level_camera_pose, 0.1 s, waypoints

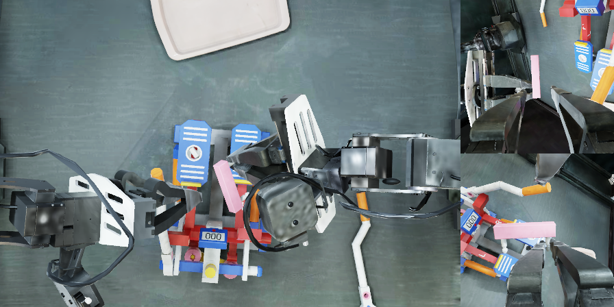R 18 612 11, -79 61 1, -29 -39 87, 4. L -43 581 -28, 78 62 0, -62 77 14, 28. Camera 871, 2 100 3, 100 -2 0
R505653253421561501471461587004 L489645243578562500438577514028

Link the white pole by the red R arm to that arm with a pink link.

R504653253421561501471460587000 L489645243578562500438578512028
